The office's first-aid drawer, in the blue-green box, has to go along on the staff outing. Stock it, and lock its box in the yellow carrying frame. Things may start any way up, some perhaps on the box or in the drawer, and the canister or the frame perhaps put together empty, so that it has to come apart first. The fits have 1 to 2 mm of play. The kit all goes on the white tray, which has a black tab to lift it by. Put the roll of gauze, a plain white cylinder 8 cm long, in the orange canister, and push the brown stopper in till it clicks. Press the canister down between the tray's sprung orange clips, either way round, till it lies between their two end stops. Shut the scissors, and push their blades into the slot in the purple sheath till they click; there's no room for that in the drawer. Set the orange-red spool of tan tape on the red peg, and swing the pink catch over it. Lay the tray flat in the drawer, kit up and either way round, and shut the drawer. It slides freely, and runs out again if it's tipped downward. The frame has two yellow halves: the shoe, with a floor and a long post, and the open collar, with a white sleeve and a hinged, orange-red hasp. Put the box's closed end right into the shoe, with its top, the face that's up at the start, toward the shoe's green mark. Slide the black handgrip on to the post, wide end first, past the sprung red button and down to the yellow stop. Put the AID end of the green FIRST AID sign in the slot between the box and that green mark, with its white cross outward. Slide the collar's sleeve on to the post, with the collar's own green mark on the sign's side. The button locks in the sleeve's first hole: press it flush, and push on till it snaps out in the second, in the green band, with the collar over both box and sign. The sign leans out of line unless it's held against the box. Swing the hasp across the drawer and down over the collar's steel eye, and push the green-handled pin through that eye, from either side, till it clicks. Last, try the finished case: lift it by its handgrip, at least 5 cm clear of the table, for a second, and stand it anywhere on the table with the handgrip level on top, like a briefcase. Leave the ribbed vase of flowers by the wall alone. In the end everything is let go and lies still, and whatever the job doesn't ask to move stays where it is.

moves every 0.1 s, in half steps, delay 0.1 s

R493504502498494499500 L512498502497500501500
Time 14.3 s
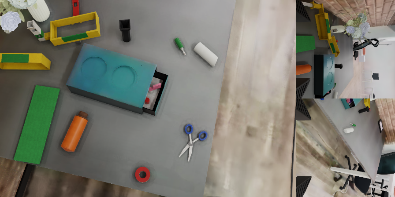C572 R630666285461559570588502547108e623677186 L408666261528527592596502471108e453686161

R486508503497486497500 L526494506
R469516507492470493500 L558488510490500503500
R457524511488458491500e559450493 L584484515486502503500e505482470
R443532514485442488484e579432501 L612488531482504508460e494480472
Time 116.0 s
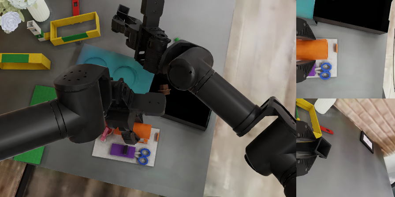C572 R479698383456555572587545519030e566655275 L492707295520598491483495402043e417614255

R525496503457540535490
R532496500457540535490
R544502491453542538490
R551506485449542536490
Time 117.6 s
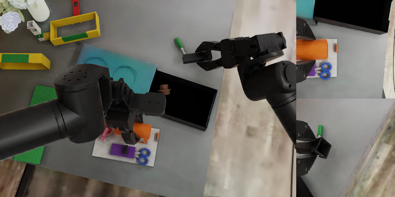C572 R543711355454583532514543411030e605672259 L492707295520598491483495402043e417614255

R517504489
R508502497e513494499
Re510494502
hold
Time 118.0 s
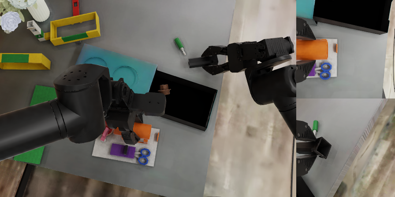C572 R546713353453583531513541410030e609672257 L492707295520598491483495402043e417614255

R500494504
R500496504
hold
hold
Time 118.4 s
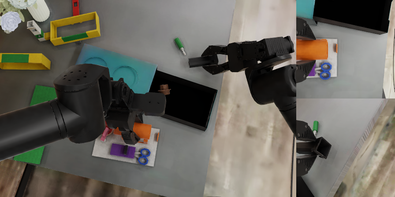C572 R546713353453583531513541410030e609672257 L492707295520598491483495402043e417614255

hold
R500506500
R500514500
R501522498500498500490
R500528496
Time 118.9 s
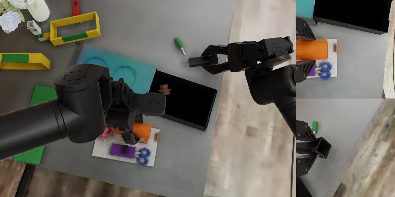C572 R546713354454583532513542410030e609672257 L492707295520598491483495402043e417614255

R501526496
R500524496
R499516497499500502514e509498499
R497508497499500502509e508496501
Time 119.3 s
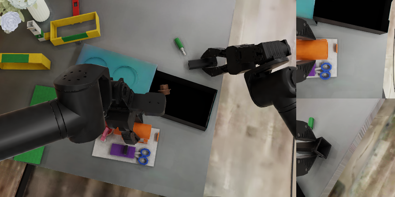C572 R546718353453582531514542410031e609673256 L492707295520598491483495402043e417614255

R504502500501500498507
hold
hold
hold
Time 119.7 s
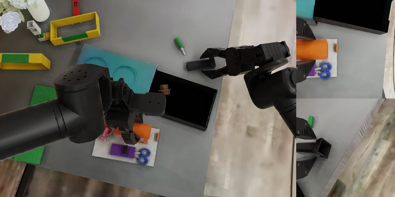C572 R546719353453582531514542410038e610672256 L492707295520598491483495402043e417614255

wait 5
R506492496 L500494496501496498490
R511482494 L501490492502492494490
R522462483498498499500 L504476480503484486490
R526446476498496499500 L505466470505474481490
R499436474510476491500 L507456460506466474490
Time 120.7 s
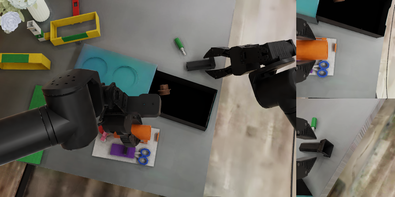C572 R549713351453583530516542411038e613671256 L492704293527596496493497400043e412615249

R467436470518454481500 L511448450507462471490
R446446468523442475500e517456534 L507452455506466474490
R444458474525440473500e510452540 L506458462507472477490
R443474471523438473500 L503472475506482485490
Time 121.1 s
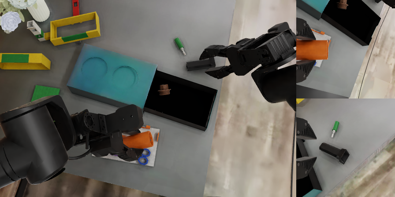C572 R544702345455585527544548424038e617666259 L493695285543590507517500402043e401618234

R441482471523440473500 L503482482502490490490
R440494472523440475500 L505490491501496496490
R437500469523438475500 L503496497
R440510472523440473500e471462540
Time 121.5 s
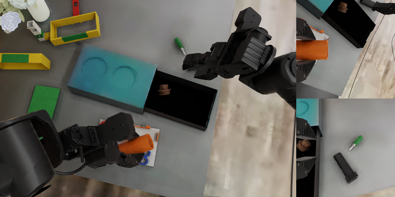C572 R530698338461589523583544467038e614658267 L493691282548586514528500404043e397620226

R436518471523440475500e465462540
R447528475519448478500
R455534478516456481500
R469528486510470487500
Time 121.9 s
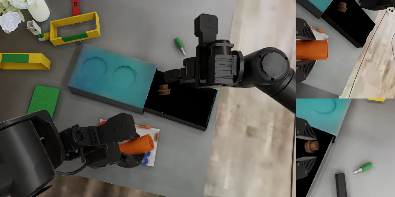C572 R519703333468592523595530510038e608652274 L493691282548586514527501404043e397620226

R478518489505482491500
R493506497503492497500
R494502498
hold
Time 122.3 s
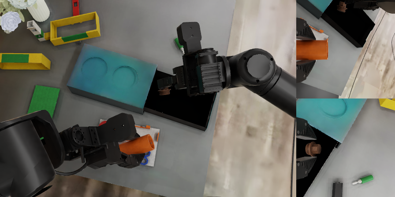C572 R516706331470593523594525522038e604651276 L493691282548586514527501404043e397620226

hold
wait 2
R497508503
R496516505
R493530508
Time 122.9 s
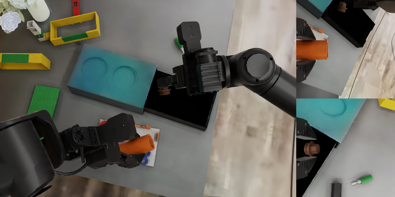C572 R515707332470592523594525522038e604652276 L493691281548586514527501404043e397620226

R489540511497498501500
R489544506
R492540505
R491532501
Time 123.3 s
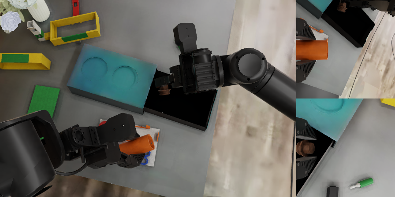C572 R513714335469592523594526523038e601652276 L493691281548586514527501404043e397620226

R492528499
R496516499498500499475
R500508496498500499475
R500504496498500499481
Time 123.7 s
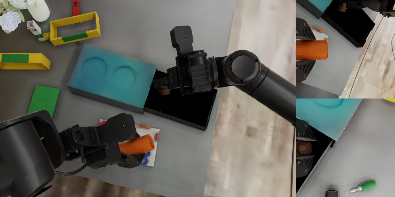C572 R512717335469592522594526523029e599653276 L493691281548586514527501404043e397620226

R500504496498500499488
R499504497500500500488
R500502496500500500488
R500504496
R501504496
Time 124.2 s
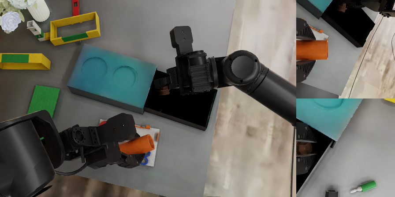C572 R512717335469592522594526523026e599653276 L493691281548586514527501404043e397620226

R501504498
R501504498
R501504498
R501504498
R501504498
R501502498
R501502498
R503502499
R503502499
R501502498
hold
R503502499
R503502499
R501502498
hold
R501502498
R503502499
R503502499
R501502498
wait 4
R501490498 L503500508500492500490
R501478498 L507500516498486499490
R500442500 L513500537497472501490
R500412506 L518502554499460504490
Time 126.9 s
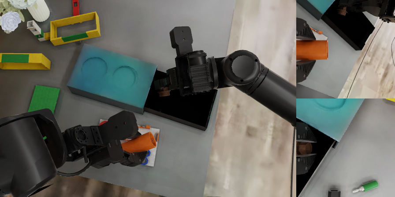C572 R512716334470593521594525522026e600654276 L495691284547586518535500406043e398619229

R501400498508520518490 L526500570499448504490
R505406482513538533490 L531500581497438503490
R511424459511548543490 L529500574497442503490
R512430453512554547490 L522504560497452503490
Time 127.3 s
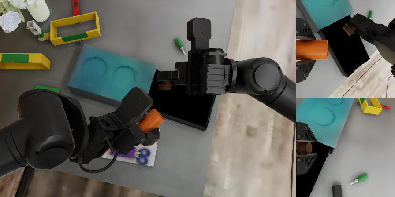C572 R513699333463588530593535510026e607654273 L500690296537588532565500424043e404619240

R512442453511548543490 L513506539497468501490
R507452455509540538490 L508506524497482501490
R505468470505526526490 L502506511499490502490
R500480478502514516490 L500504504
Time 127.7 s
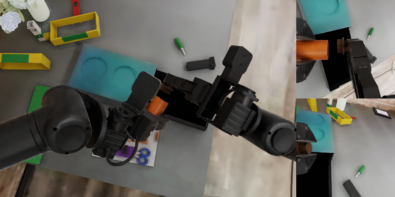C572 R515686325454570554575564481026e617668257 L504690306526588539582500443043e410619248

R500486494502508507490 L498504499
R497492497 L499504497
R497492501 L499504497
R499492502 L499504497
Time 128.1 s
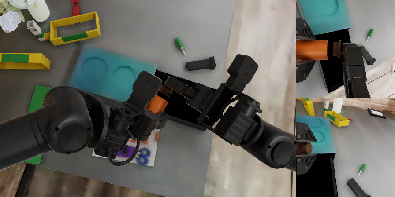C572 R516684323453568556571567477026e617671254 L504690306526588539583501444043e411619248

R499492502 L498504499
R499492502 L498504499
R499492502
R499492502
R499494502
R499496502
hold
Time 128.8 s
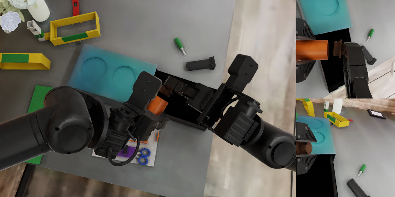C572 R515684323453568557570567478026e617671254 L504691306526589539583501444043e411619248

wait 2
R497500497497496501490
R497502492492492503490
R498502493490492503490
R502504494489492502490
R501502498493496502490
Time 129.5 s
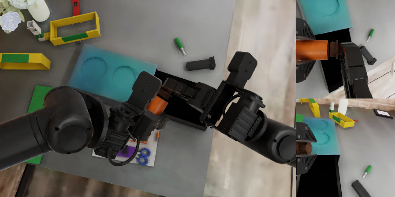C572 R514684321448570550570568478026e618670255 L504691306526589539583501444043e410619248

R504500506
hold
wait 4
R498502495
R495504490
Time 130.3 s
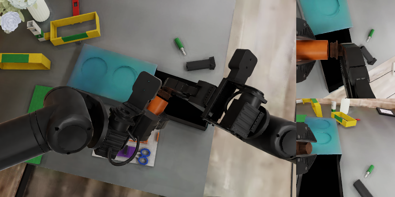C572 R514684321448571548570567477026e618669255 L504691306526589539583501444043e410619248

R490508481
R487510478
R485510477
R485510477
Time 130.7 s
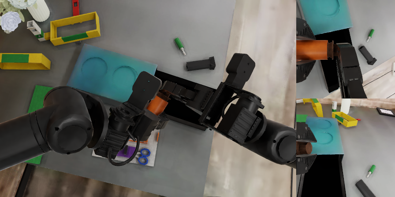C572 R513685319448570549570568477026e617670254 L504691306526589539583501444043e410619248

R484510475e500500500
R483510472e501498503
R491504486
R496498494 L503496503
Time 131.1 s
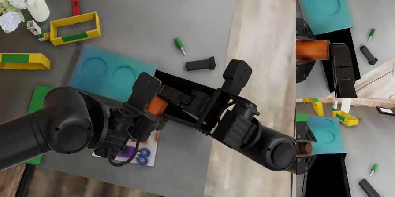C572 R512686317449570549570567476026e617670254 L504691305525589538583501444043e410619248

R500496500 L503496503
R502494505 L503496503
R501496503 L501496503
hold
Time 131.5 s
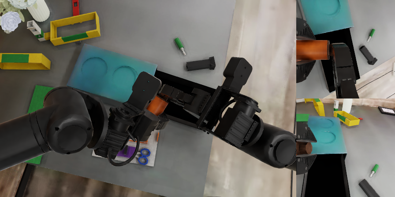C572 R512686317448571548570567476026e617669255 L504691305526589538583500444043e410619248

hold
hold
R500498500502500501515
R500498500502500501515
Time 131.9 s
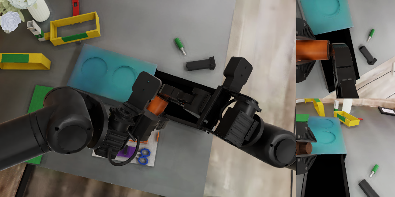C572 R512685317448571548570567477026e618669255 L504691306526589539583500444043e410619248

R501500498500500500513
R501504498501500498506
R501504498
R501504496
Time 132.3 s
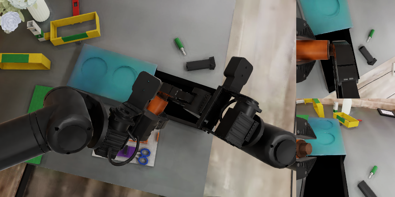C572 R512685318448570549570568478040e618669255 L504691306525589539583501444043e410619248

hold
R501504498
R507496492 L499504497500508500490
R514486486 L497510497501516503490
R531470476501498496500 L491518496502530505490
R545460468504496495500 L488524493502544507490
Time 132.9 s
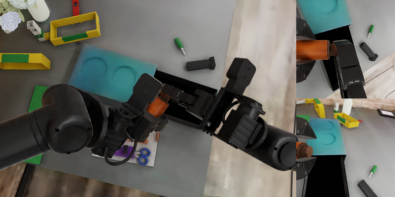C572 R514682315448570549571567478040e620668255 L504692305528589537577502436043e411619248

R557478479523480479500 L477528487499558513490
R564504490539466461500e583430485 L472530483495568518490
R569518499545462455472 L473524481493564519490
R540512501528478472472 L482514486494540515490
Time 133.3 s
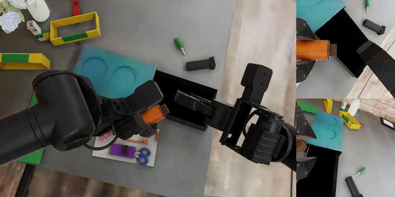C572 R525679312452569554583555505037e632658252 L500698302533592522540507409043e412617249

R543518500526478472479 L478516481492544516490
R548520497541464460492 L469518475489564524490
R561526498549462452500 L460520470487570529490
R554526493547460452500 L469528480490546520490
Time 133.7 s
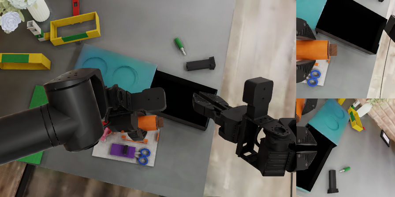C572 R534682312456564563589527536013e643647247 L495701298524597504499504400043e415612252

R553530491544460453500 L478536491494522510490
R552532492546460453500 L487532495496508505490
R551538490544462453500 L495524496
R548542486542462452500e526460454 L499514497
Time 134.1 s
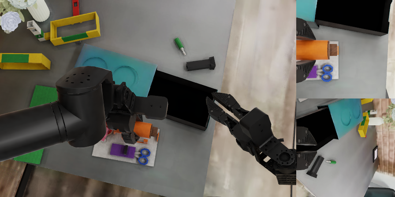C572 R544686313456554572575478563013e651636240 L492706296517598497482500402043e418610254

R544542485542460452500 L499508497
R546546481542462452500 L498504499
R546548481542462452500 L498504499
R543556482541462454500 L498504499
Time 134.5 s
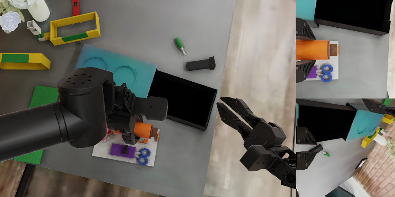C572 R552691312450543576539433563013e655629232 L492707296517598497482500402043e418611254

R541558484541462454500
R533564483542462452500
R524564483544460453500
R506572490531472465500
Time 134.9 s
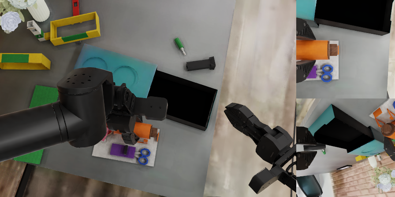C572 R557699309441534573495408539013e656627229 L491707296517598497482500402043e418611254

R494576500518482477500
R484564507508490490500
R489556513
R489538506
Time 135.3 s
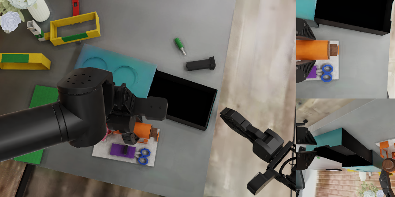C572 R556712310438534570477406525013e655636230 L491707296517598497482500402043e418611255

R492524503
R496512500e497518492
R498506499e499510491
R501504496
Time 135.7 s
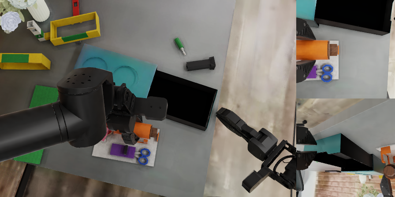C572 R555716312437534570477406525013e653641230 L491707296517598497482500402043e418611255

R500504496
R499502497
R499504497
R499504497
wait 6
L500510500
L500518500
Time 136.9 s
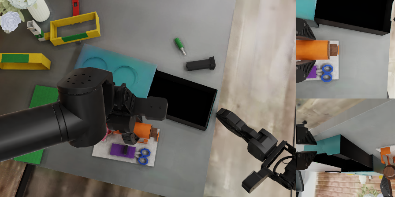C572 R555717311437534570478406526013e653641229 L491708296517598497482500402043e418611255

L499524497
L498526499
L498526499
L501526498
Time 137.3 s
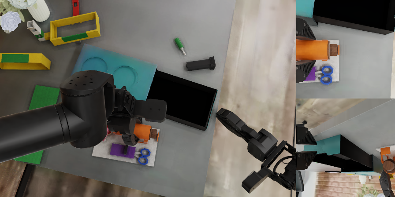C572 R555717311437534570478406526013e653641229 L491712296517598497482500402043e418613255

L499526497
L499526497
L498524499
L499522497
